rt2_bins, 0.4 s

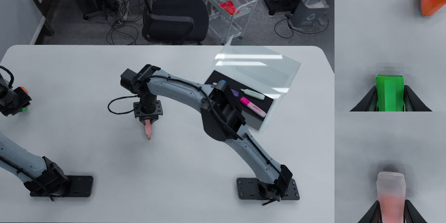R 245 73 24, -17 10 -98, 19 -97 -13, 24. L 298 586 33, 22 27 -94, 74 -67 -1, 25. Camera -91 -9 733, 47 0 -88, 1 -100 0

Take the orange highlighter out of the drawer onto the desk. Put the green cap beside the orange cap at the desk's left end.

0 128 129 120 128 128 128 230 131 139 114 127 129 133 225
